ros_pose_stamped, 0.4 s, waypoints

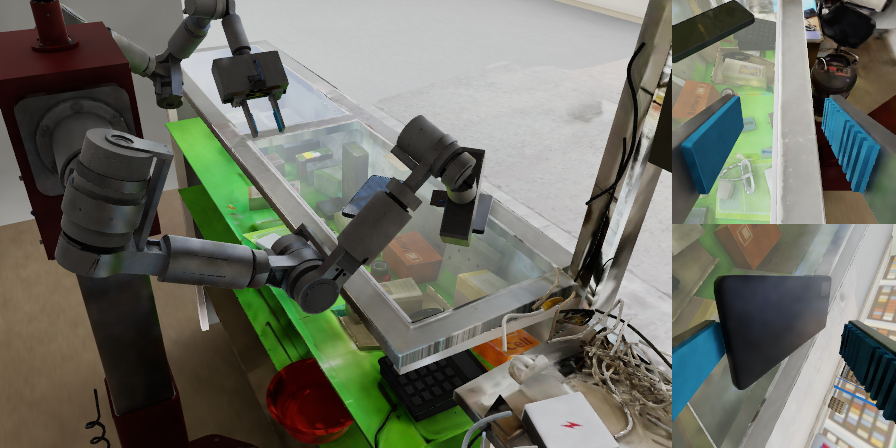R 592 -281 284, 54 54 -65, 46 45 76, 73. L 367 114 339, 0 -74 -67, -100 1 0, 50. Camera -28 -1008 841, 38 76 -53, 90 -44 0
right_pose: {position: {x: 0.5923, y: -0.2806, z: 0.2843}, orientation: {x: 0.350, y: 0.837, z: 0.391, w: 0.157}}
right_gripper: {position: 0.0730}
left_pose: {position: {x: 0.3671, y: 0.1140, z: 0.3394}, orientation: {x: 0.643, y: -0.649, z: 0.288, w: 0.287}}
left_gripper: {position: 0.0504}

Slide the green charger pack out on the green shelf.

right_pose: {position: {x: 0.5437, y: -0.3303, z: 0.3281}, orientation: {x: 0.340, y: 0.820, z: 0.426, w: 0.174}}
right_gripper: {position: 0.0736}
left_pose: {position: {x: 0.3672, y: 0.1140, z: 0.3396}, orientation: {x: 0.642, y: -0.650, z: 0.288, w: 0.287}}
left_gripper: {position: 0.0497}
